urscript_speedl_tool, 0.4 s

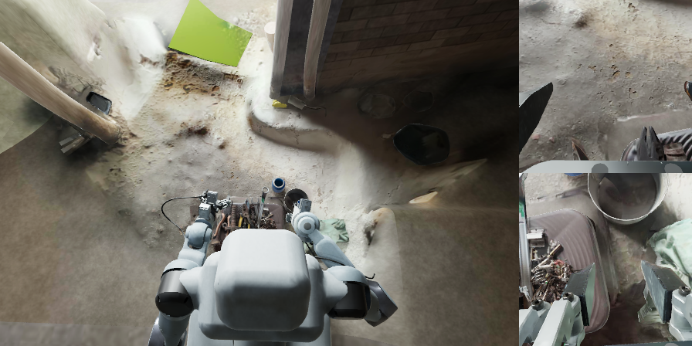R 160 1317 267, -4 96 28, 98 9 -16, 41. L -193 1302 391, 14 60 79, 98 1 -18, 101. Camera 1533, 0 94 35, 100 0 0

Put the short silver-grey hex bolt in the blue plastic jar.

speedl(in_tool([-0.035, -0.115, 0.043, -0.17, -0.56, 0.34]), a=5) # right
rq_move(215) # right
speedl(in_tool([0.000, 0.000, 0.000, 0.00, 0.00, 0.00]), a=5) # left
rq_move(0) # left
